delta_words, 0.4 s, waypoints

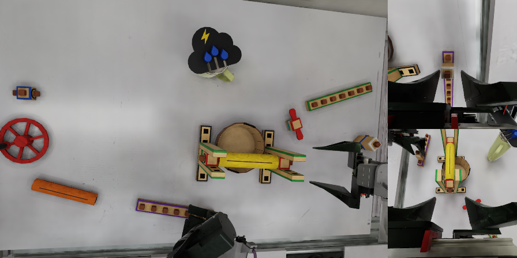R 397 543 -125, -87 49 4, 6 1 100, 82. L 125 657 -290, 48 87 -12, -22 -1 -98, 55. Camera 702, 16 98 -6, 99 -16 0

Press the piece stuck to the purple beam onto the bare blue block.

R right 0 tipaway 0 open 1 L right 6 down 3 away 4 tipaway 1 tipright 1 open 1
